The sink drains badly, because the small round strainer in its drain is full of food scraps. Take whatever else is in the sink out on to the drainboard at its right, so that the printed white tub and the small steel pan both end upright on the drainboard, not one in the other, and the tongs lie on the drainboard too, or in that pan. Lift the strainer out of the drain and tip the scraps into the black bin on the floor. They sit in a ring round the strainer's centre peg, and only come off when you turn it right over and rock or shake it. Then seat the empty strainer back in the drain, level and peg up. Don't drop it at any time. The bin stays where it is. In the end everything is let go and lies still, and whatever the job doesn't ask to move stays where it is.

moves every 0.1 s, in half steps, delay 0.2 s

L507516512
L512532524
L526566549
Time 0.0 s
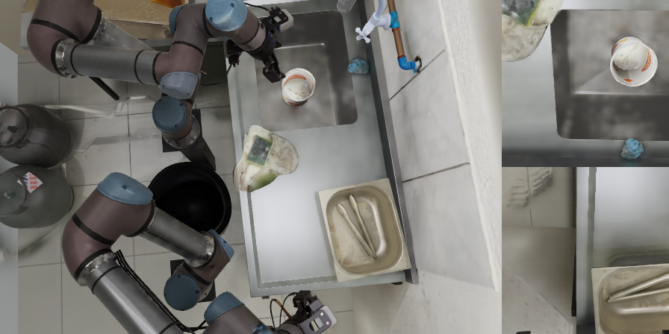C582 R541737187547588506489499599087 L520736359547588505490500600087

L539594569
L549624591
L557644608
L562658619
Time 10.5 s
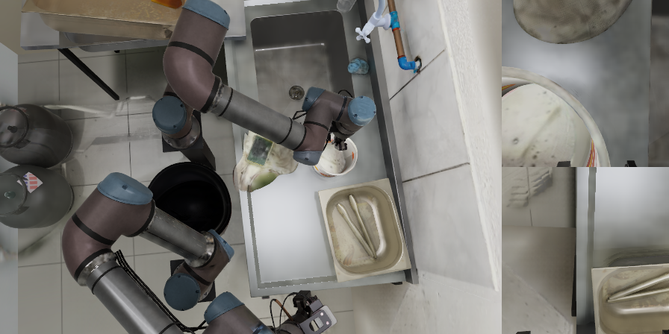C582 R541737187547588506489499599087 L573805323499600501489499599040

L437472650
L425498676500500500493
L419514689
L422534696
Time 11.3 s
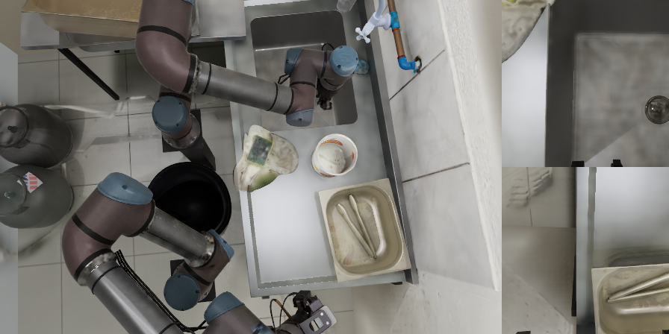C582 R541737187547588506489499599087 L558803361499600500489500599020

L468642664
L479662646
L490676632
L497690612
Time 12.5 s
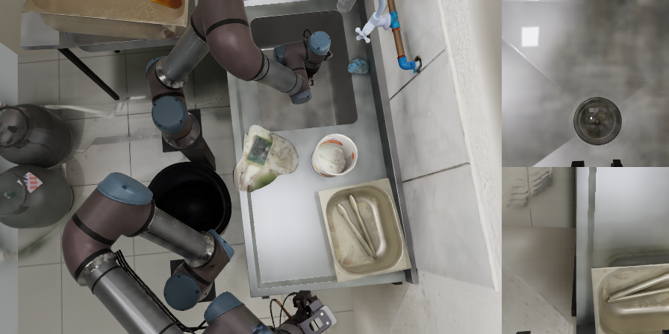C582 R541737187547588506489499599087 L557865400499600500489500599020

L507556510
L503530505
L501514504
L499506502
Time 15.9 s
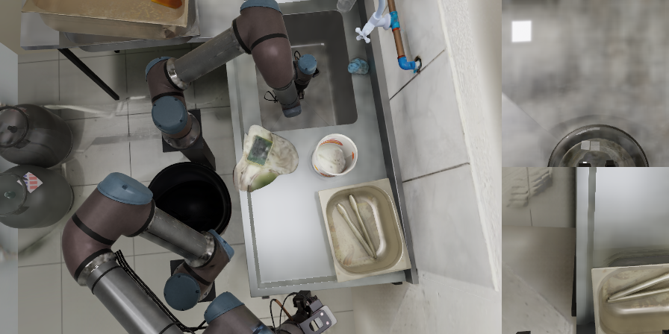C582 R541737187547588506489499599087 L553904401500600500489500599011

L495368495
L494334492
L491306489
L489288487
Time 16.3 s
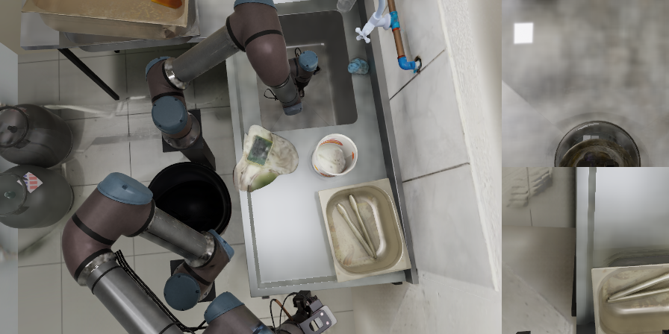C582 R541737187547588506489499599087 L553892401499600500489500599011

L488276484
L486272484
R521506500499498496500 L487270473
R540510499496498493500 L487270465
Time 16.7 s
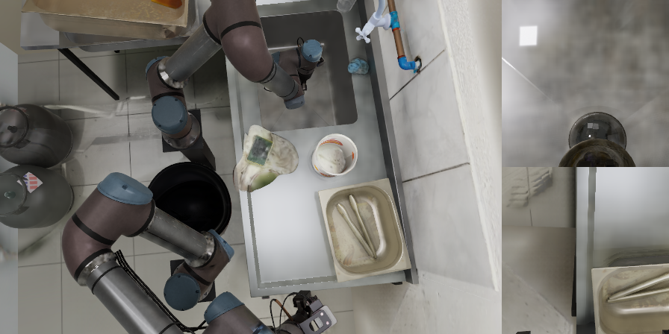C582 R541737187547588506489499599087 L552867399499600500489500599011

R584524499494496486500 L491274445
R620534501490494478500 L493280429
R654548513488490470500 L497288408
R678558525488488463500 L500296390
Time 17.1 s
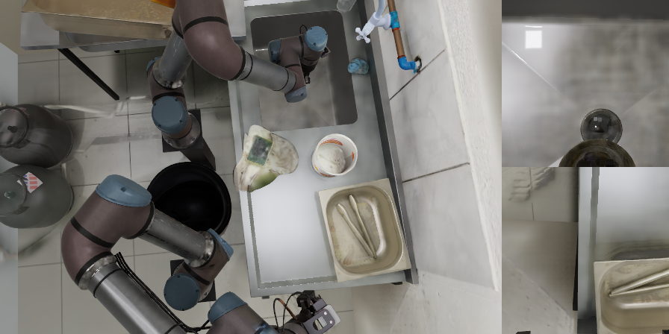C582 R546738187550586506488500599087 L551843395499600500489500599011

R685566552489486457500 L504310368
R682570577492486454500 L507322352
R665572607497486451500 L508338338
R648574629500484450500 L512348327
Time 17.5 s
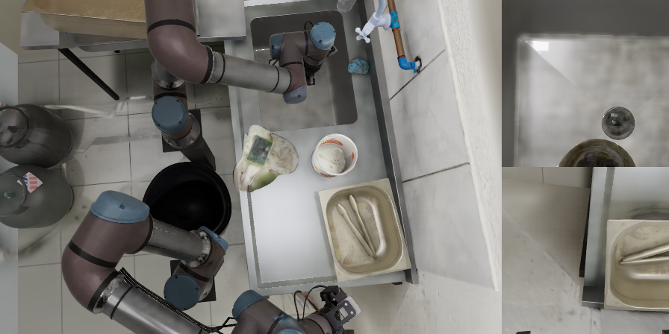C582 R569745190563577504484508598087 L551816380499600500489500599011

R618572654504482449500 L514360317501498498490
R595570670506482450500 L518368312501494498490
R559568687510480449500 L522376305501490498490
R531564698515478448500 L525384301501486498490
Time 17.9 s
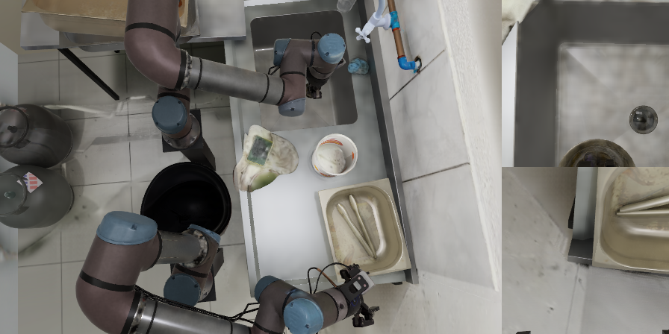C582 R587754206578562509479513597087 L553798359499600500489500599011

R496558705519478449500 L531392297500482500490
R466552709522476450500 L536400294498478499490
R432544703524476451500 L542410292498474499490
R408538699528474454500 L545420288500470500490
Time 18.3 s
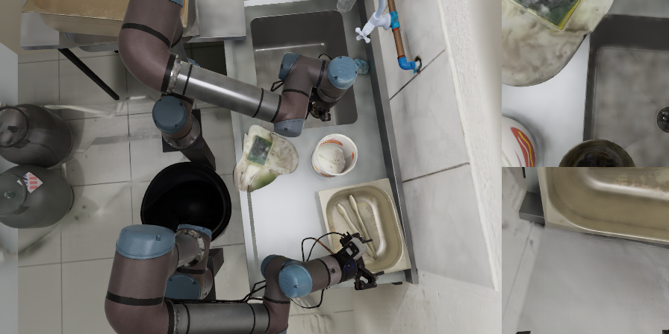C582 R591761229588544519473512596087 L556785335500600500483499599011

R381530685530472454500 L550428286500466500490
R361524675531472457500 L553432284500464500490
R351516653532472461500 L553438292500462500490
R345510637531474465500 L550442300500464500490
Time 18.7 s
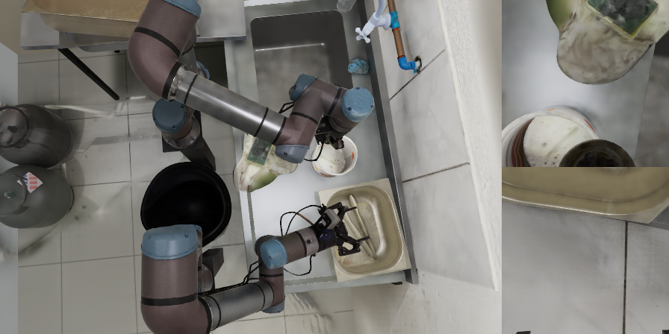C582 R580766253592523533465507593087 L562775310500600500470500596011

R364506607527478472500 L541452333500468500490
R385504582523482477500 L535462362500474500490
R421502552515488485500 L522474408500482500490
R451502532508492492500 L514484444500490500490
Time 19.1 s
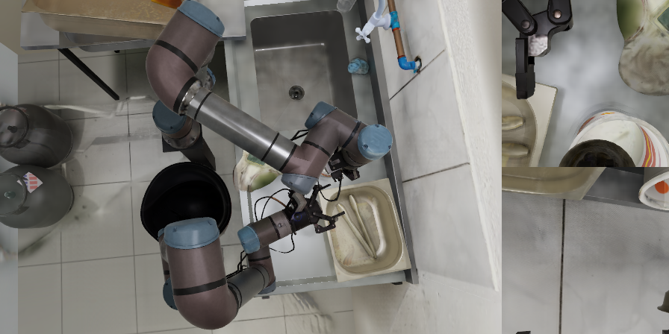C582 R563767269590505544456502590087 L568769287499600500457500590011

R472502517505496495500 L508492471
R487502509 L504496487
R495502505 L502498494
hold
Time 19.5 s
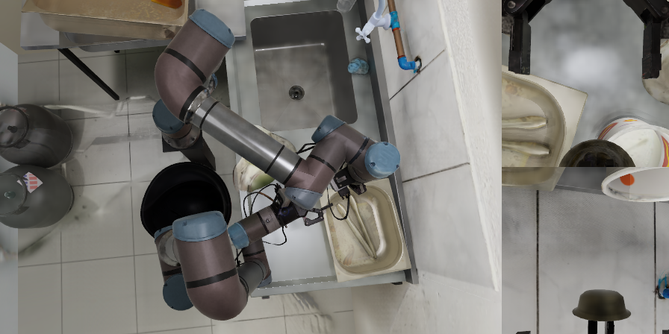C582 R557767272588500547453500588087 L570767280499600500453499588011

hold
hold
hold
hold
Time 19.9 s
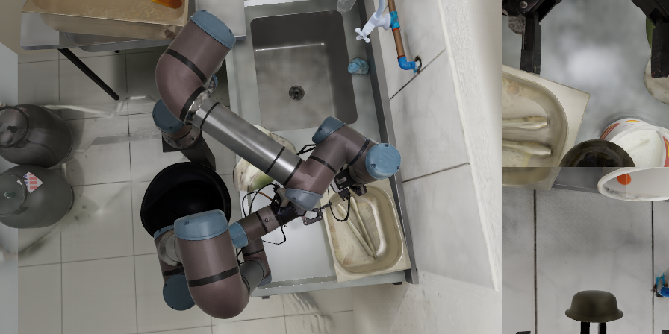C582 R557767273588500547453500588087 L570767280499600500453500588011

hold
R518502509
R536504521
R555508532
R571512543
R573510544
R573508544
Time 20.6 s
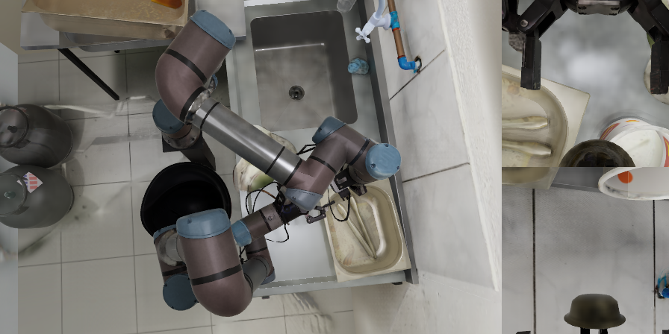C582 R561768275588500547453500588087 L570767280499600500453500588011

R566504537
R559502533
R543502525
R529502516
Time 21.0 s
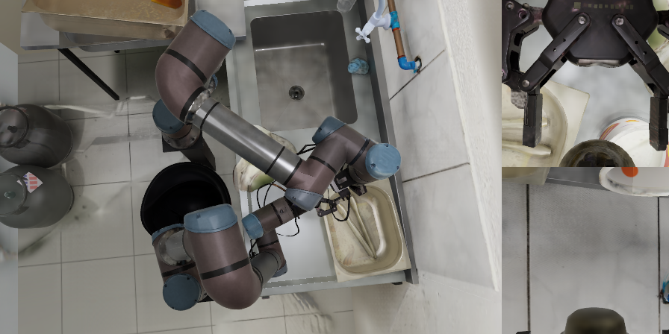C582 R569769280588500547453500588087 L570767280499600500453499588011

R516502511500500500460
R509500505500500500460
R505500504500500500460
hold
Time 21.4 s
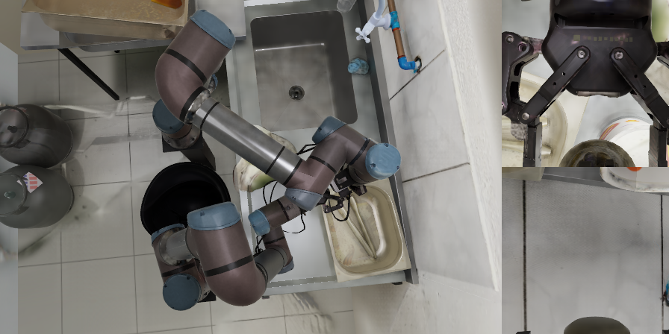C582 R573769282588500547453500588087 L570767280499600500453500588011

R500500500499500502460
R500500500499500502460
R499500498499500502460
R499500498500500500460
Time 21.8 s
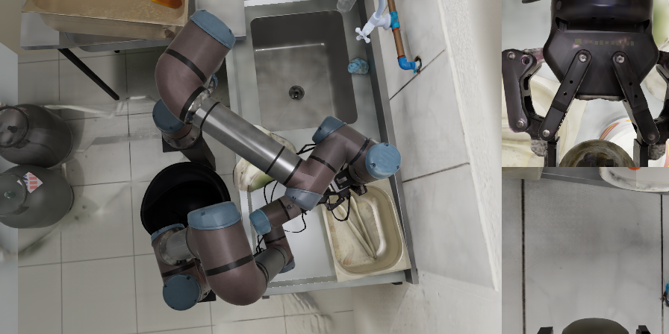C582 R574769283588500547453500588060 L570767280500600500453500588011

hold
hold
L499500498500500500514
L499500498500500500510
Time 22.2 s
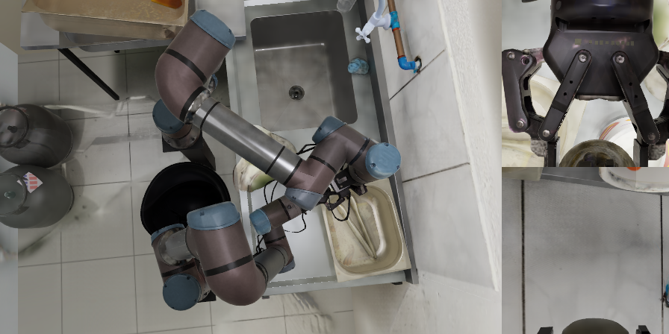C582 R574769283588500547453500588060 L570767280500600500453500588011

L499498498500500500510
L500498500500500500510
L500478500
L502458501
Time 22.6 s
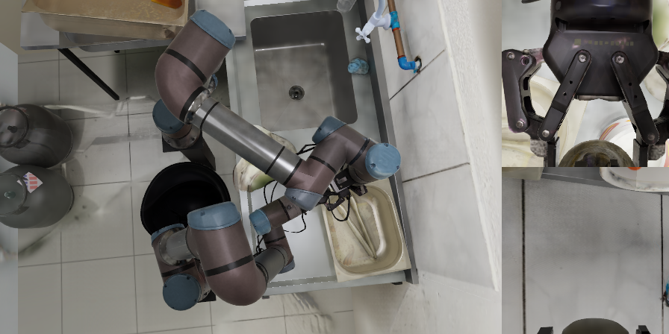C582 R573769282588500547453500588060 L570767280500600500453500588021

L502422501
L502394501
R486500519500492500490 L502392501
R473502538500484500490 L500398500
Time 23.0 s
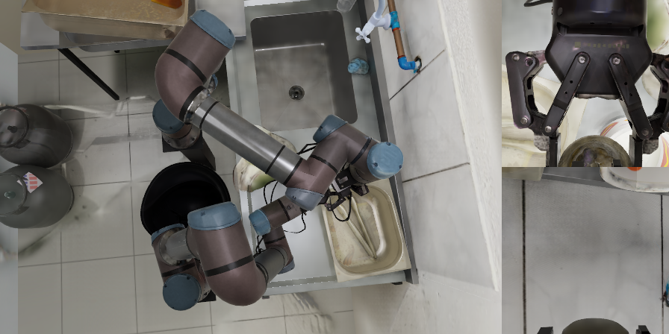C582 R573769282588500547453500588060 L570761280499600500453499588020

R441502575500464500490 L500428500
R413504608500448500490 L502456501
R377506632500432500490 L502476501
R351506645500422500490 L502490499
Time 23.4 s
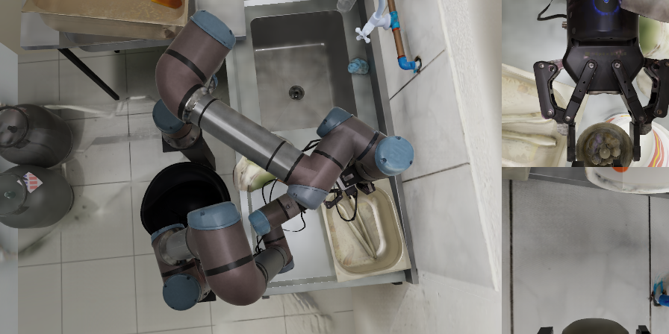C582 R569769288584500555445500584060 L570749280500600500453500588020

R323508639500416500490 L502496499
R305508630500410500490
R288508608500408500490
R279508591500408500490
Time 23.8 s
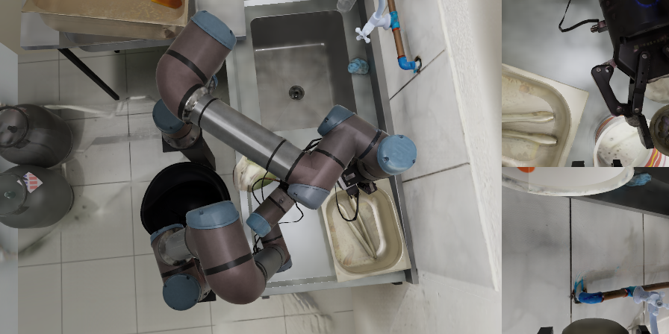C582 R554770303565500576424500565060 L570748280500600500453500588020

R269508568500408500490
R265508550500410500490
R263508530500410500490
R261508515502410501490
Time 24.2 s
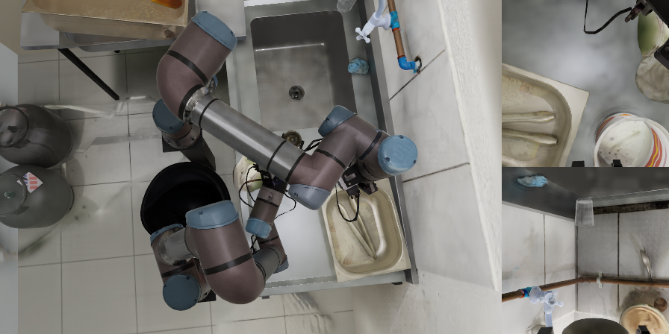C582 R525771316527500596404499527060 L570748280500600500453500588020

R259508498502410501490
R259508486502410501490
R259510471500410500490
R260510459501410498490
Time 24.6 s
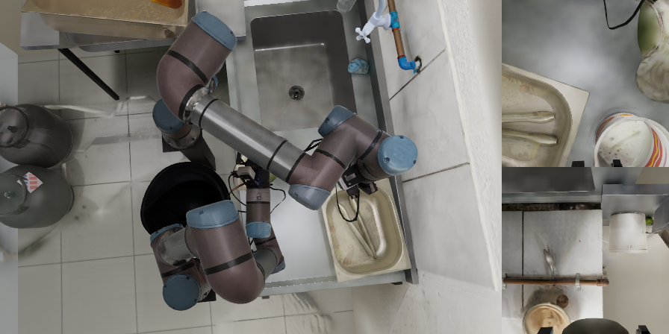C582 R496771318490499599401499490060 L570748280500600500453500588020

R264512446492408512490
R267512434484406527490
R274512417459404555490
R280512404438402574490
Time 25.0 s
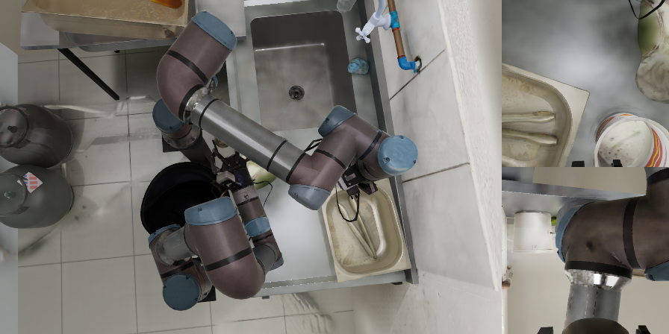C582 R467773313454499589411497454060 L570748280500600500453500588020

R292512383407400588490
R301512367383398591490
R322512342360396583490
R342512324344392572490
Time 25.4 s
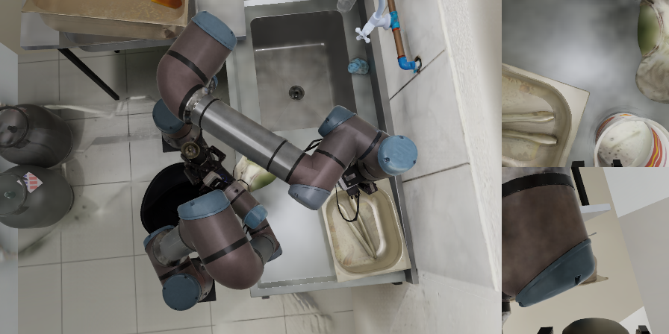C582 R440774301422500562444456430060 L570748280500600500453500588020

R375514311331396554490
R401514306323398539490
R432512329314416524490
R454510354306430511490
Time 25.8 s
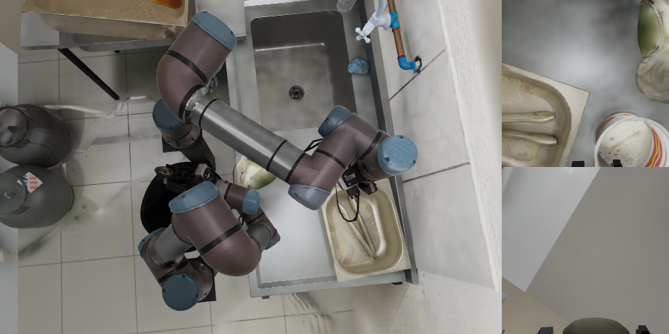C582 R422776281402500521491408461060 L570748280500600500453500588020

R473506397300452502490
R486504432294470494490
R492502460287482488490
R496502478281490482490
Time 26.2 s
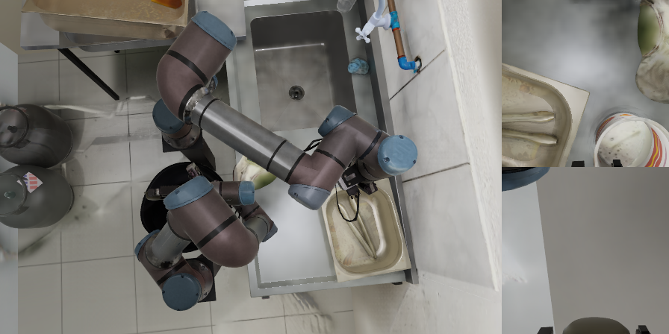C582 R416777265400500494498405530060 L570748280500600500453500588020

R497500489273494479490
R498500493265496477490
R499500496260498476490
R499500498251498475490
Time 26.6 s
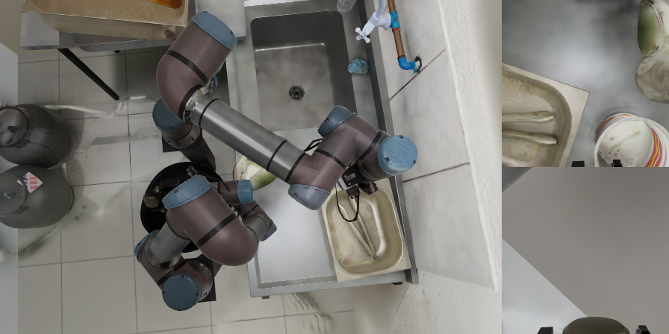C582 R416777263400500490492447585060 L570748280500600500453500588020

R500500500274500477490
R500500500296500480490
R500500500337500483490
R500500500377500488490
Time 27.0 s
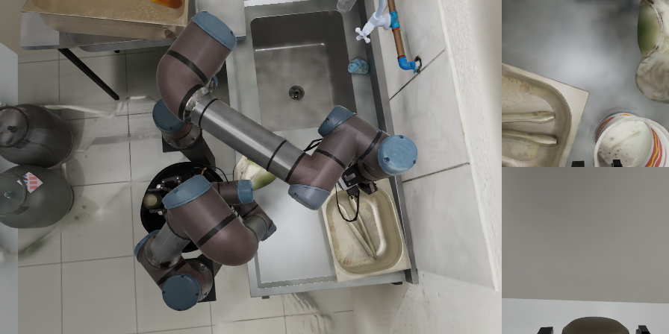C582 R416777262401500489490516598060 L570748280500600500453500588020

R499500502417500491490
R499500502454500495490
R499500502478500498490
R499500502514500502490
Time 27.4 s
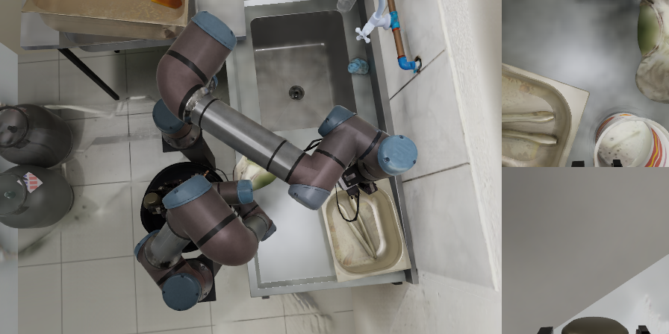C582 R416777262401500489491558581060 L570748280500600500453500588020

R499500502543500504490
R499500502593500510490
R500500500631500514490
R500500500663500517490
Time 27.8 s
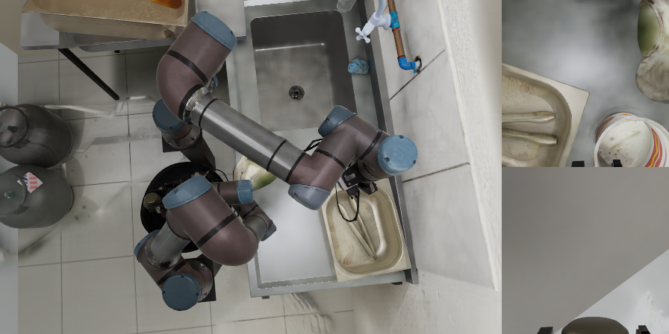C582 R416777262401500489491558581060 L570748280500600500453500588020

R500500500681500520490
R500500500678500519490
R500500500669500519490
R500500500637500514490
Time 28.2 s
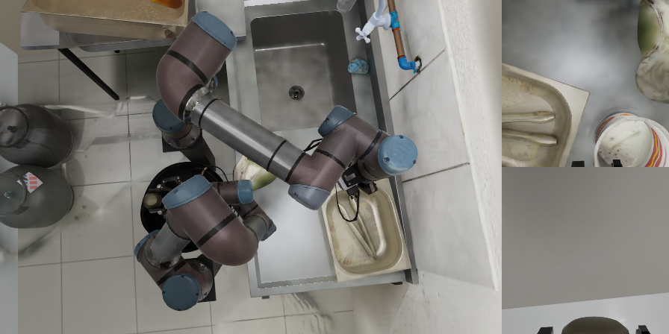C582 R416777262401500490490494599060 L570748280500600500453500588020

R500500500607500512490
R500500500545500504490
R500500500492500500490
R500500500427500492490
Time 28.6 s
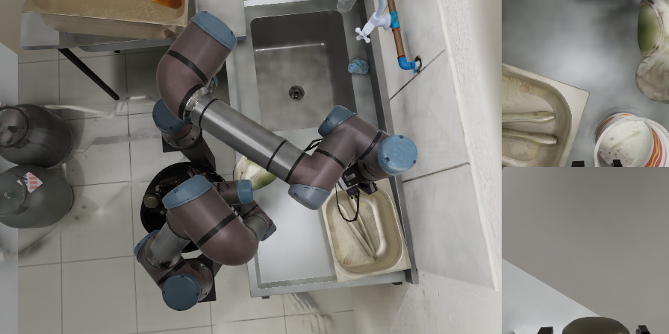C582 R416777262401500490491444582060 L570748280500600500453500588020

R500500500379500487490
R500500500343500482490
R500500500322500481490
R500500500328500483490
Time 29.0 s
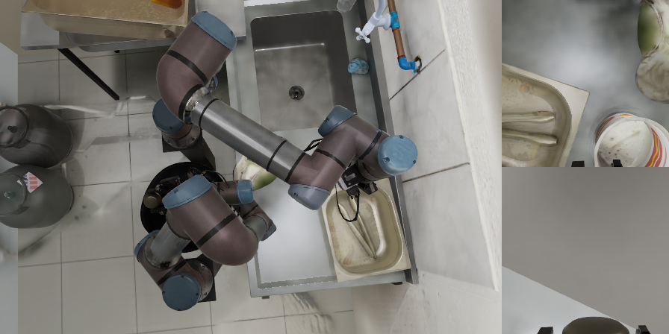C582 R416777262401500489490474596060 L570748280500600500453500588020

R500500500337500483490
R499500502371500486490
R499500502403500489490
R499500502440500493490
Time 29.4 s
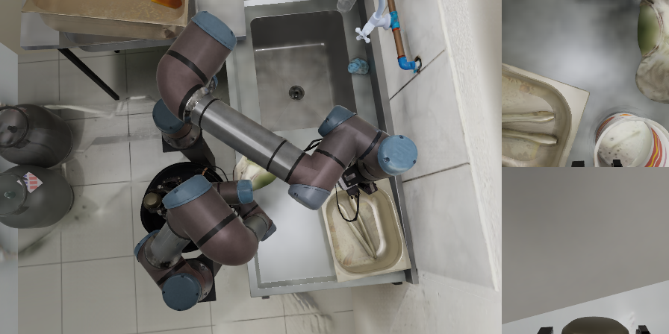C582 R416777262401500489490535593060 L570748280500600500453500588020

R500500500468500497490
R500500500484500498490
R500500500494500498490
hold
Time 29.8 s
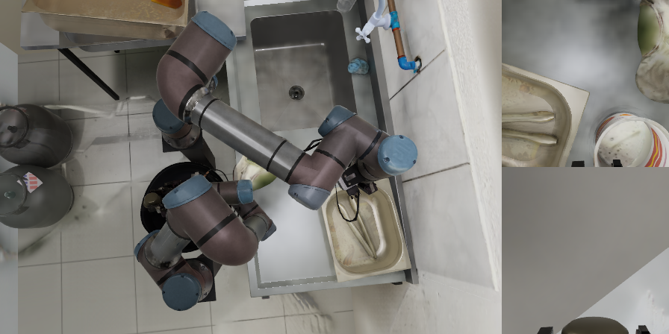C582 R416777262401500489492564577060 L570748280500600500453500588020

hold
hold
R500500500518500503490
R500500500532500503490
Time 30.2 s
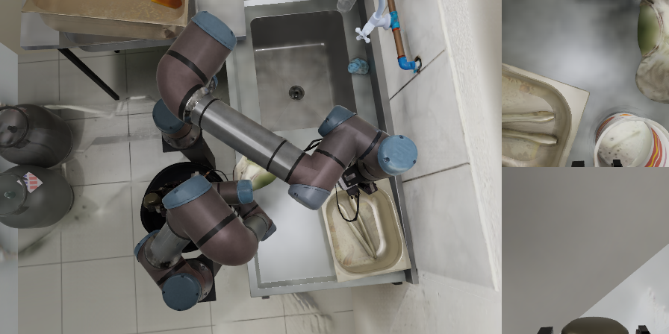C582 R416777262401500489492565576060 L570748280500600500453500588020

R500500500568500509490
R500500500597500511490
R500500500633500515490
R500500500659500518490
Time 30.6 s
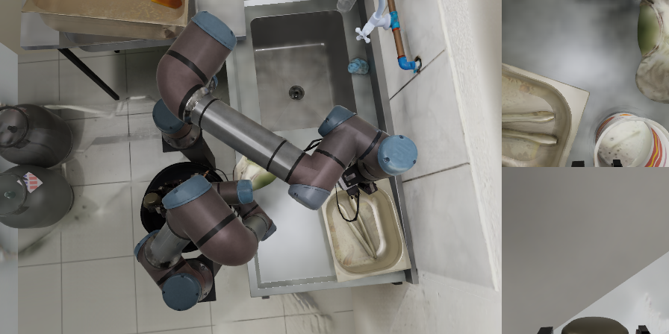C582 R416777262401500489491554584060 L570748280500600500453500588020

R506498523677510515490
R510496546688520512490
R523494594693542501490
R538490638698562492490
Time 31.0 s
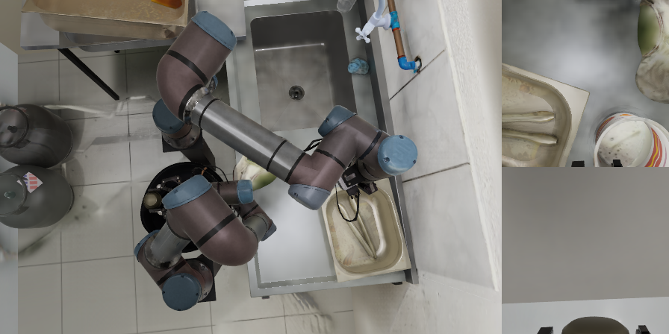C582 R416777263400500490490497599060 L570748280500600500453500588020

R568488671699582473490
R596486696698598461490
R634484702694608439490
R666484701691616421490
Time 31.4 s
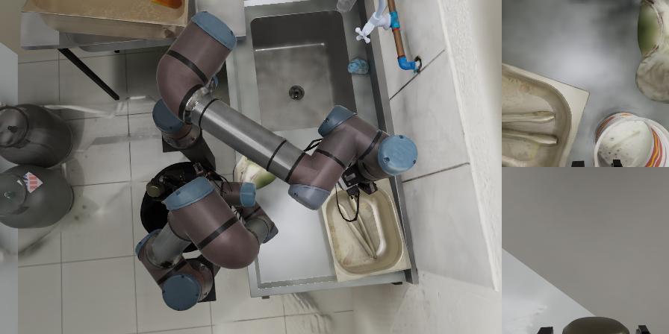C582 R419776274400501509506433574060 L570748280500600500453500588020

R698484687685616399490
R722486671676618377490
R745486648666616356490
R755486628650612343490
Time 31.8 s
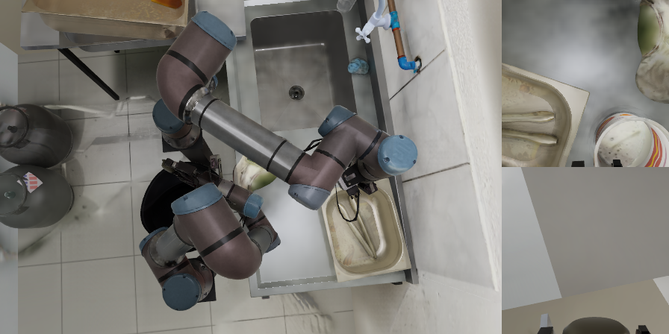C582 R434774297415500552502400504060 L570748280500600500453500588020

R718490597618594363490
R728490581604592346490
R727490566590590343490
R690492548567574365490
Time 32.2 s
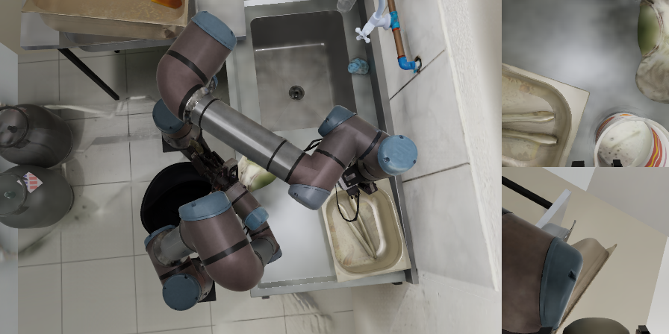C582 R457773310442500581451421464060 L570748280500600500453500588020

R693490536548572374490
R698492529533574385490
R713494519516580413490
R727494512504584441490
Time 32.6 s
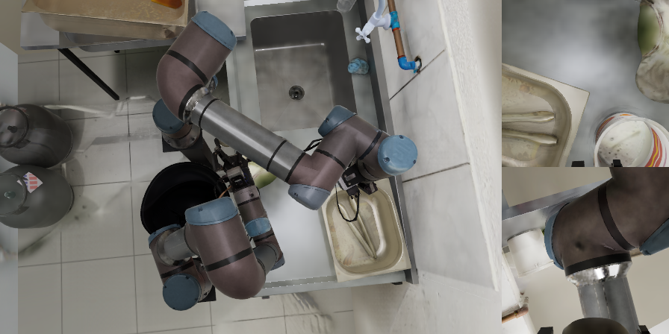C582 R482772317472499596407474473060 L570748280500600500453500588020

R734494498499588466490
R739494485499588483490
R738494468498590491490
R736494451499590498490
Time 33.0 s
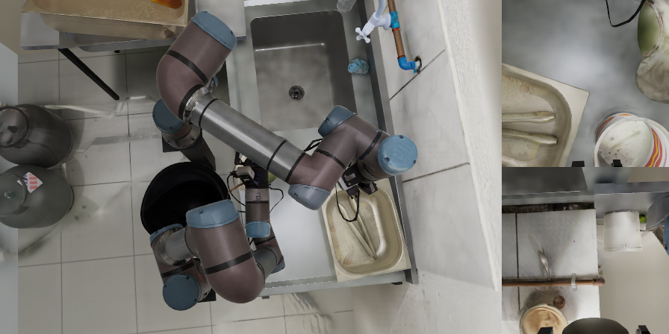C582 R509771318507499600400498507060 L570748280500600500453500588020

R730494430498592499490
R725494412498592499490
R712494390498592499490
R703492370498592499490
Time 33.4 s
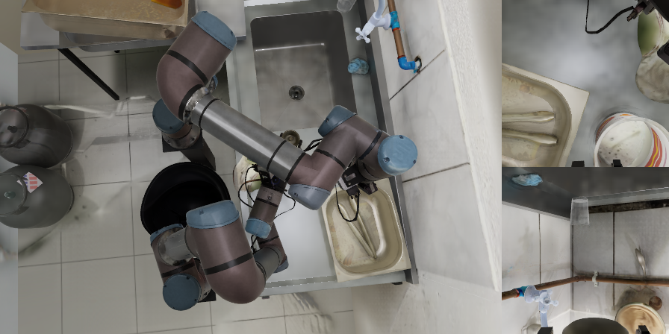C582 R537770312544499590410499544060 L570748280500600500453500588020

R680494356498588499490
R662494346500584500490
R628496364500570500490
R600496383500558500490
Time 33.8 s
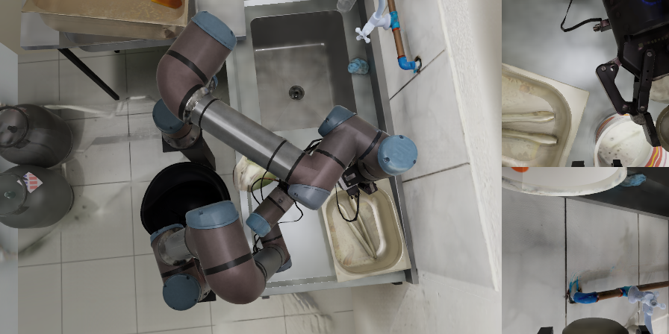C582 R558769299571500571429500571060 L570748280500600500453500588020

R565498419499540502490
R539500449499524502490
R521500471499514502490
R511500484500506500490
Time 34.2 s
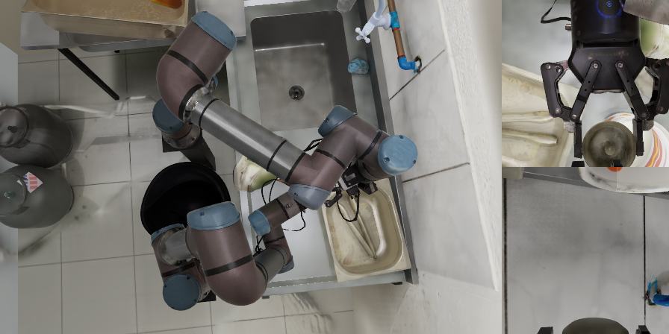C582 R572769284587500550450500587060 L570748280500600500453500588020

R506502493
R503502497
hold
hold
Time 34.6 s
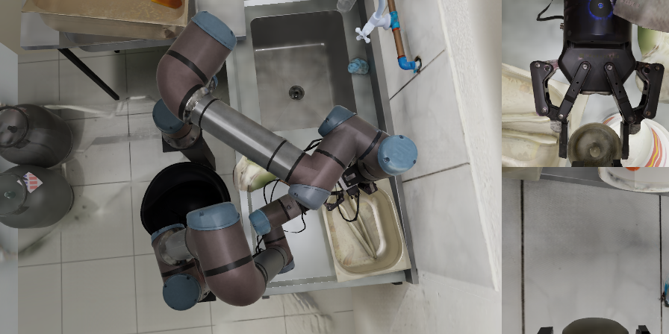C582 R573769283588500547453500588060 L570748280500600500453500588020

hold
hold
hold
hold
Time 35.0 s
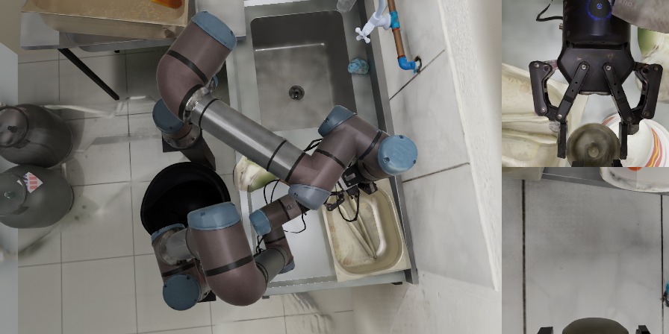C582 R573769282588500547453500588060 L570748280500600500453500588020

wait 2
L500518500
L502536501
L504564501
L506584502
L504582501
L504574501
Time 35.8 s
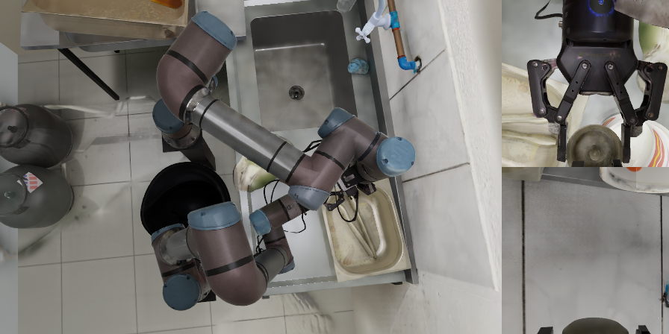C582 R573769283588500547453500588060 L570753280499600500453499588020

L502560501
L501550502
L499542502
L499536502
